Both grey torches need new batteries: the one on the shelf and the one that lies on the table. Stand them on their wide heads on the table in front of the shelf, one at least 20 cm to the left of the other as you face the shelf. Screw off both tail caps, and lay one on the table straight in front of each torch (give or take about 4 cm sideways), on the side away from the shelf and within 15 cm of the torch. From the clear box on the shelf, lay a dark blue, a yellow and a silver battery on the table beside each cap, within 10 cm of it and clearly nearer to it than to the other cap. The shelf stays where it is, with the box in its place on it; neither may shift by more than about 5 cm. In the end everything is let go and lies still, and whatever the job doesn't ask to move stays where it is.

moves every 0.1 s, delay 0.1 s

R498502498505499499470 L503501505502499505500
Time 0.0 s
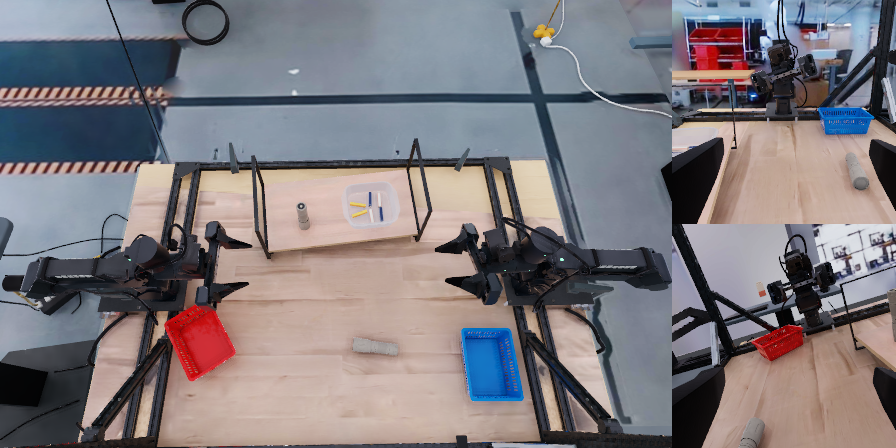C564 R553704326400497493493532594080 L451703325600495502502503400080

R496504496509498497470 L506500510504498509500
R493507491519496494481 L513501521509496520500
R490508488528495492500 L519505530512494529500
R487509485534493491500 L522504538512495535466
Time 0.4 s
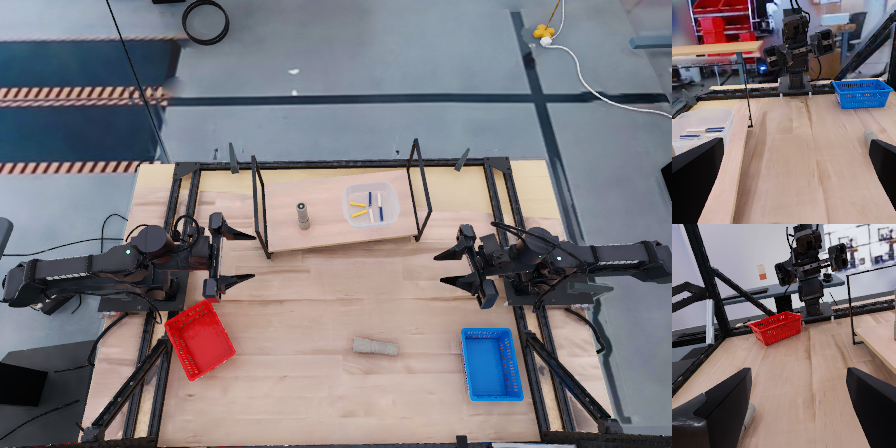C564 R551707323401505490491515598050 L454704332599515507505512401080

R485511485537493489500 L523506540511497538466
R485511484538492489500 L523505543508499540478
R486512484537491490500 L523506543506500541500
R486511485536488491500 L523505544502502541500
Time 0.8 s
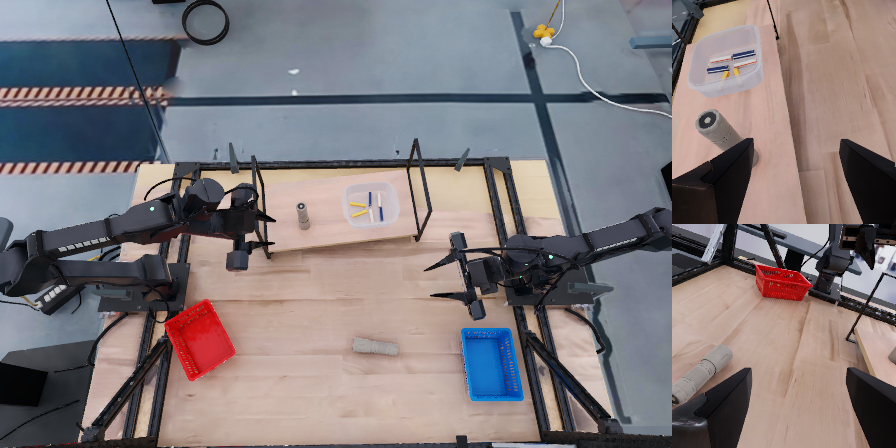C564 R545713315405528487476461589050 L464707351570569515496525403047

R486510485535485492500 L523505544498503541500
R487510485534482492500 L520504540494504537500
R487511485534480492500 L518503536492505533500
R487511486533479492500 L512503525494504523500
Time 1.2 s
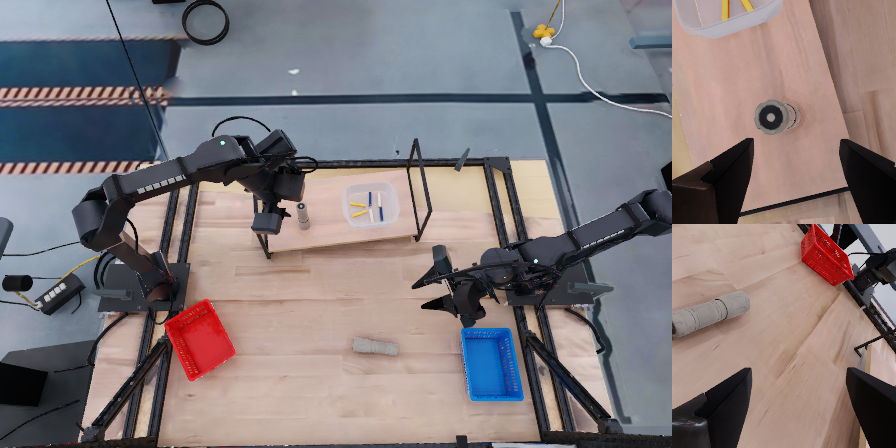C564 R541720309412545484455433558050 L471708366531595508482514403047

R488511485533479493500 L509501515497502513500
R488510485533480493500 L504500506499501506500
R488511485533480492500 L502499501
R487510487533479492500
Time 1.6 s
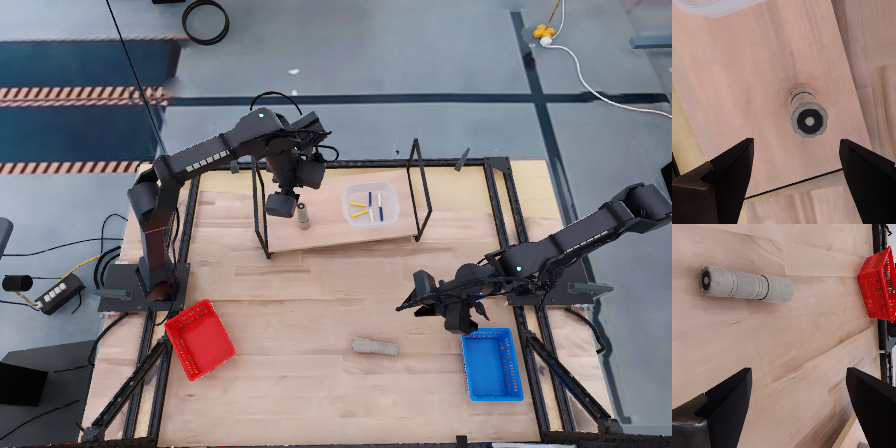C564 R537725304423562484436423507050 L474709371514599502477505403047

R487511487532478492500
R488511486530476492500
R488510486529474493500
R488509486527472492500
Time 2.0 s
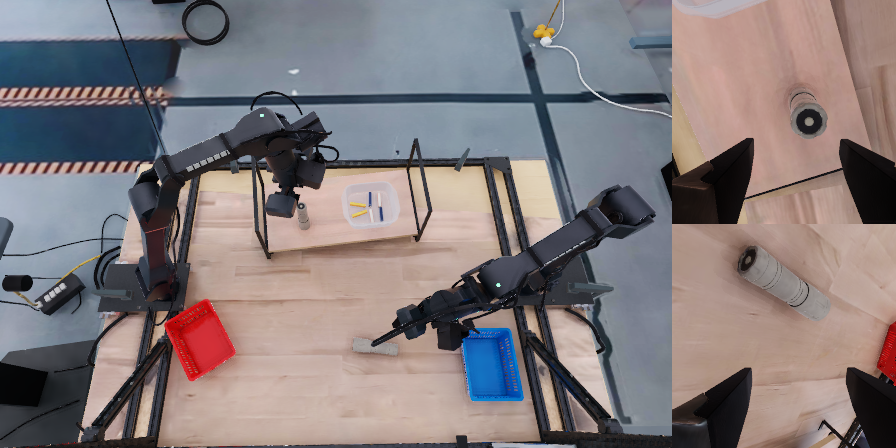C564 R533731299435576491435439455050 L474709371514599502477505403047

R489510487526471491500
R489509487526471491500
R489510487526471491500
R489508488524473492500
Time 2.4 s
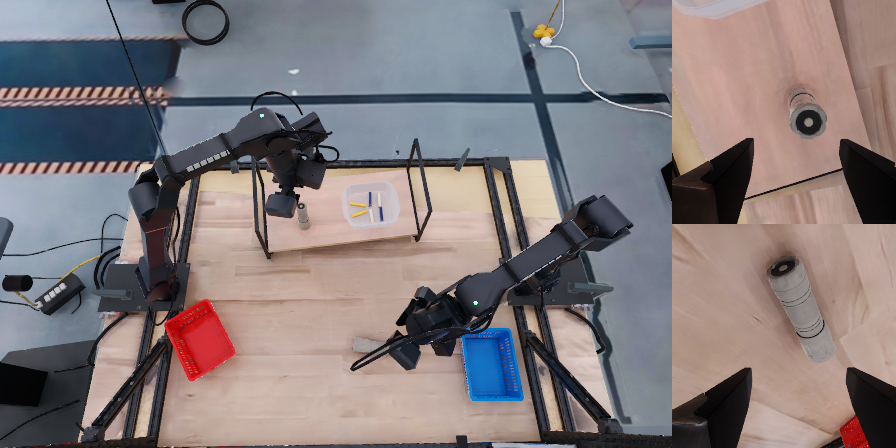C564 R529736294450587497461475411050 L474709371514599502477505403047

R489507489522476493500
R492505492515483495500
R495503495509489497500
R497500498504495499500
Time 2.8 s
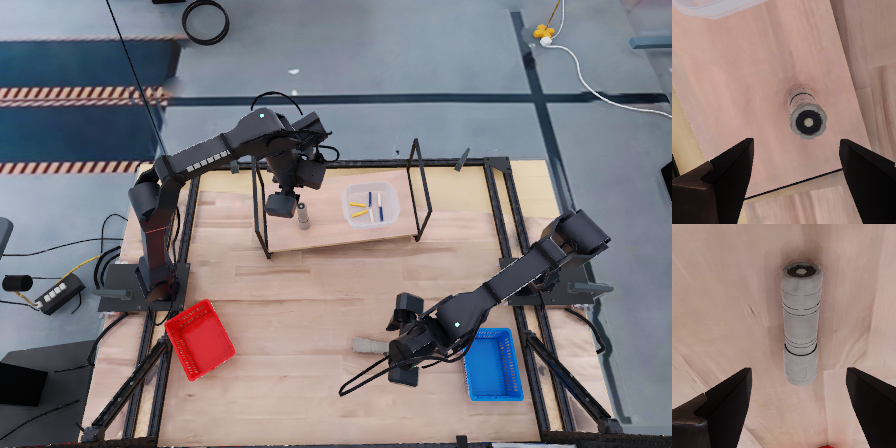C564 R526738291456590505484497401050 L474709371514599502477505403047

hold
hold
hold
hold
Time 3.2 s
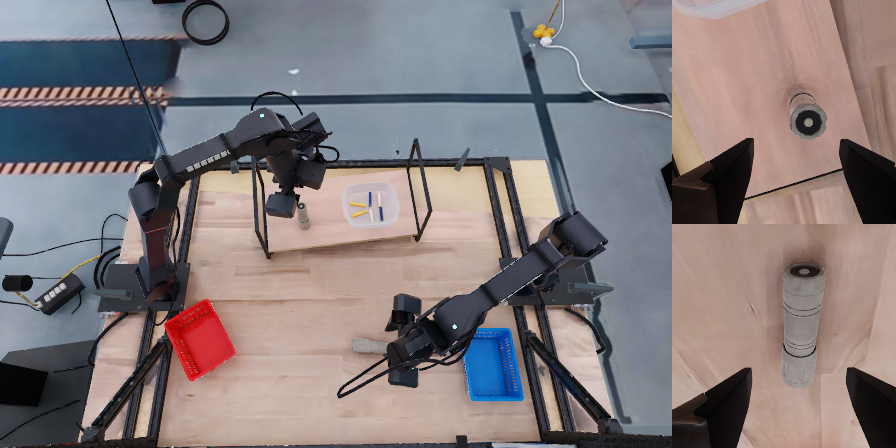C564 R526738291457590506487500401050 L474709371514599502477505403047

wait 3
R495504501 L500504499
R489509502 L500509497499501501500
R480515501499500501500 L502515495499501503500
R475520501 L502518494498502503500
R476521501 L502518496
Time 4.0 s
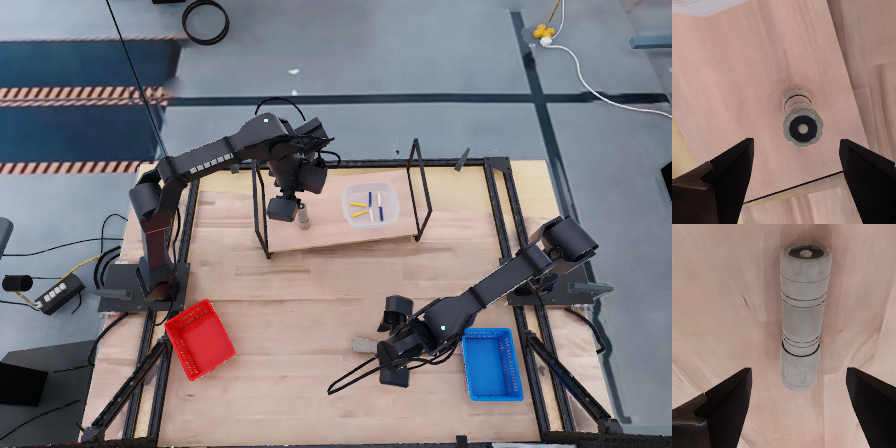C564 R520743292456590505486499401050 L475713369512599501475504403047

R481519501500500501500 L502514498
R486517500 L502509499
R490516500 L501506499
R494511500 L500503500500500500460
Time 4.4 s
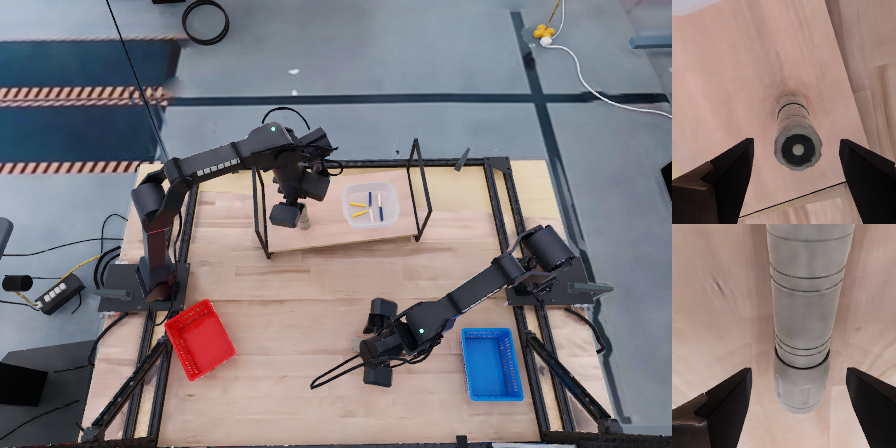C564 R513750292455589505486499401050 L475718369511599500474502403047

R496507500 L500501500500500501460
R498504500500499500460 L501500500500500500467
R499502500500499500460 L500501500500500500474
R501501500500500500463 L500500500500500500474
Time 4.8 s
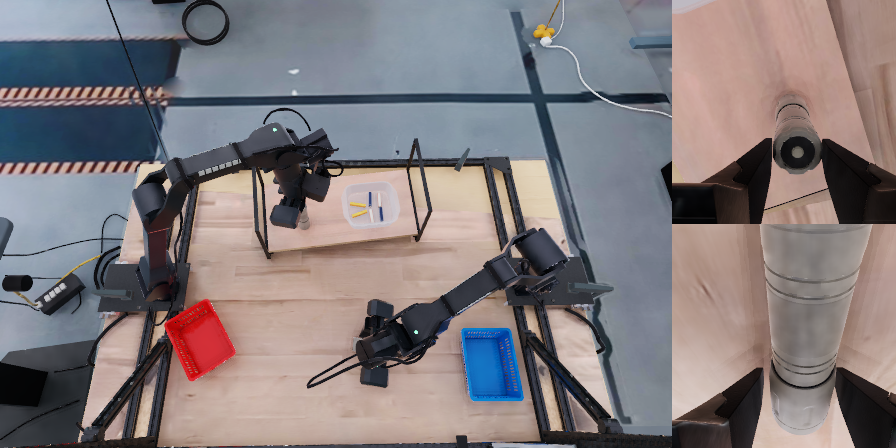C564 R512753292455589505486498401034 L475719369511599500474502403026

R500500500500500500470 L500500500500500500474
R500500499500500500470
R500500500500500500470
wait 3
R500494500 L499497499
R501489499 L500492499
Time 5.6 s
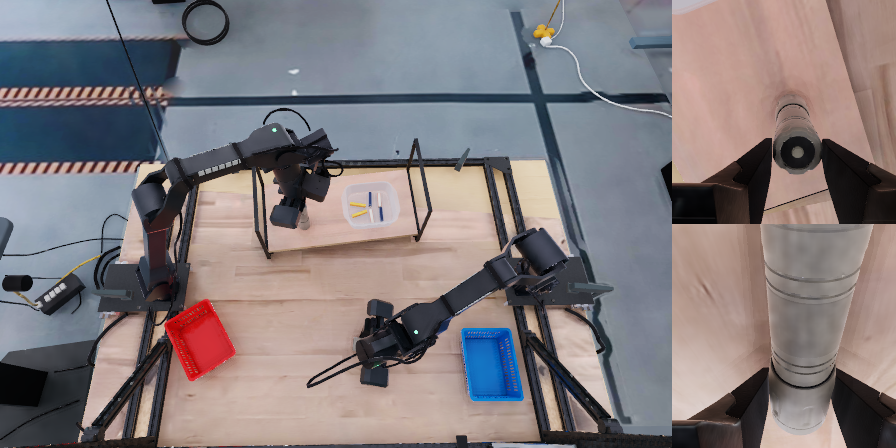C564 R512753292455589505486498401031 L475719369511599500474502403026

R501479502498505502490 L500486491501504500490
R502475504496510503490 L499484483500508501490
R505483508493521505490 L499488469500515500490
R506491512490530508490 L499492459501519500490
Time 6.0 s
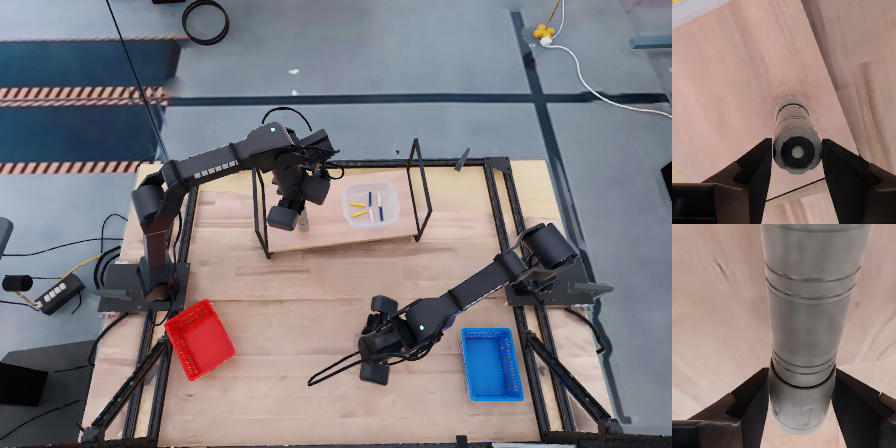C564 R513746293454588506476495403031 L475714364510599499467502406026

R507498514488536509490 L499499452500522500490
R508499514487537509490 L499503452500523500490
R508500514486537510490 L498510453500523500490
R509500514487537510490 L499514453500522500490
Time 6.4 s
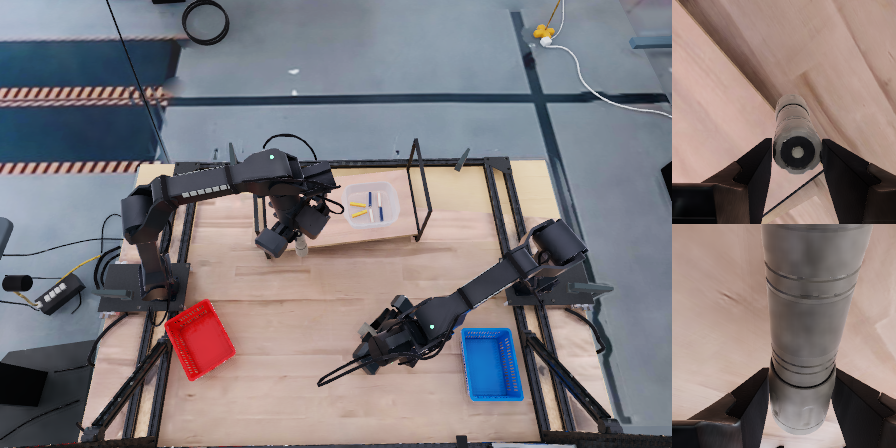C564 R516745298449584517435476428031 L475714345509599496440502420026

R508499515486536511490 L500518457500520500490
R508499515486536512490 L499521460500519500490
R507499515485535515490 L499524471501514500490
R507499515485533517490 L500524481500510499490
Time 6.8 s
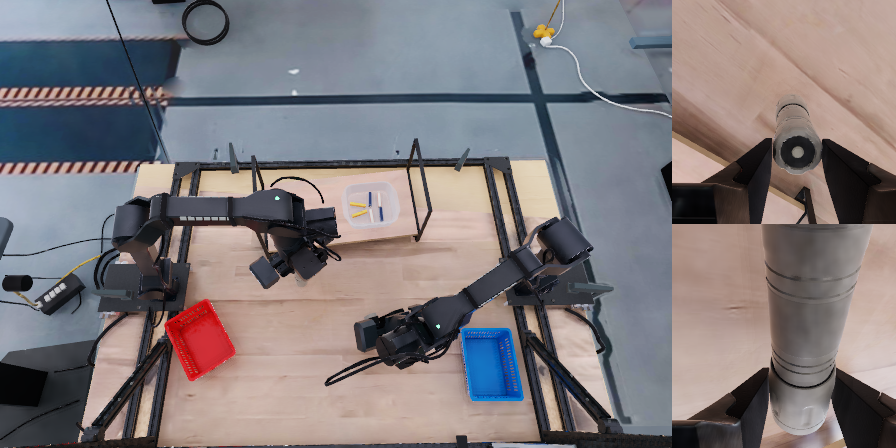C564 R518745303447580529415454474031 L475721328507599493420502440026

R508500515485532519490 L501521492500504499490
R508499514485532520490 L501516498
R508499514485532520490 L501510500
R508499515485532520490 L500506500
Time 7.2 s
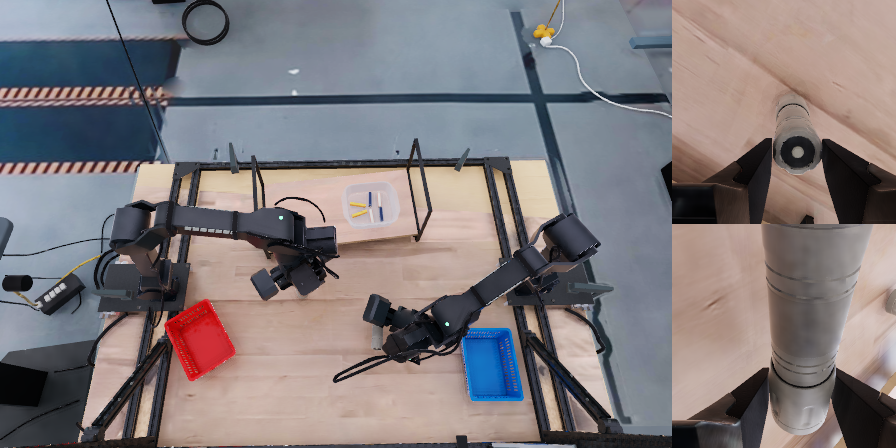C564 R520745309442572538430432522031 L475729325508599493417502445026

R508500515485532520490
R508500515485532520490
R509500515484532521490
R509500515485531521490
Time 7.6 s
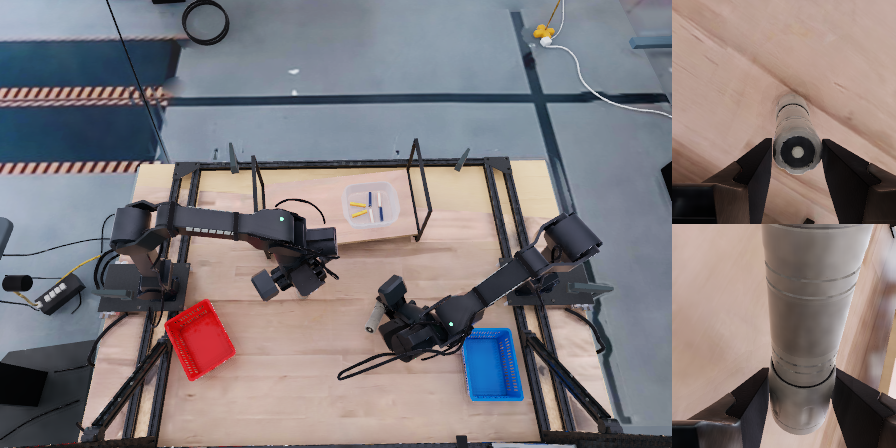C564 R523744315443565550469426560031 L475730325508599493417503445026

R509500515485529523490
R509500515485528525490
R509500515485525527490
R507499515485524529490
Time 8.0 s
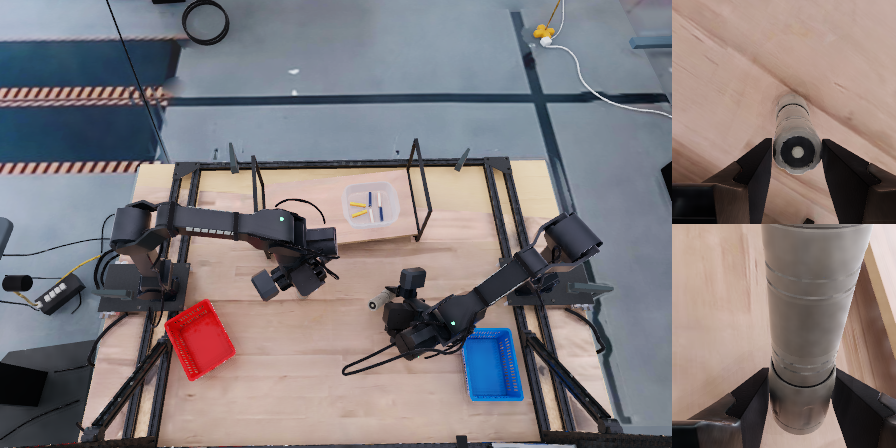C564 R526743321445558560521440577031 L475730325508599493417503444026

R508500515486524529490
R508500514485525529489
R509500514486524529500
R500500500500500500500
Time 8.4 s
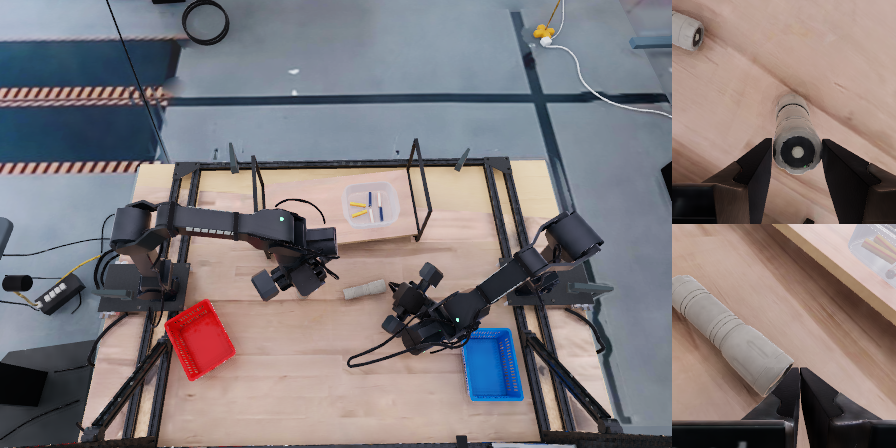C564 R529742328445549568565474571000 L475730325508599493417503444026

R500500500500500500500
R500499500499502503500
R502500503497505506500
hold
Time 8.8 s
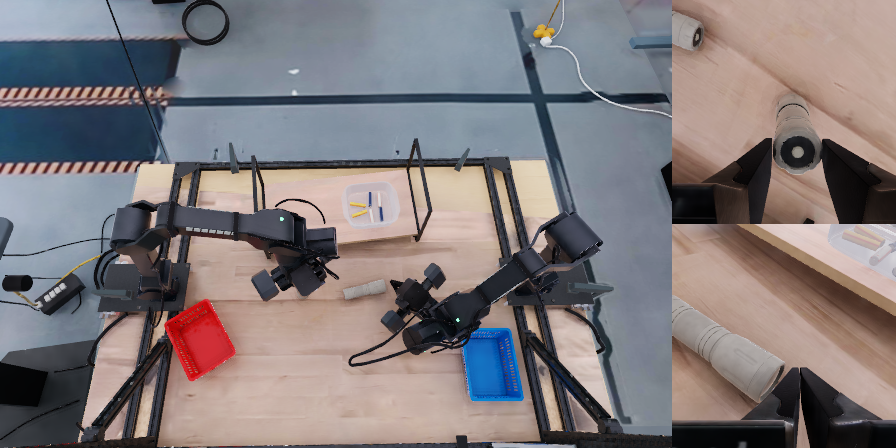C564 R530742329445547569570480569000 L475730325508599493417503444026

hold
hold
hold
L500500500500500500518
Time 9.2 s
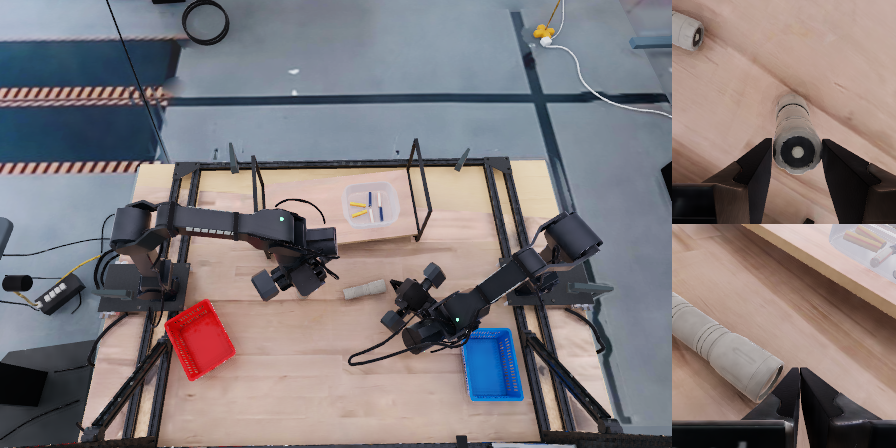C564 R530742329446548569569478569000 L475730325508599493417503444026

L500499500500500500518
L499495500500500500516
L498489501
R498495499499498496540 L492476501
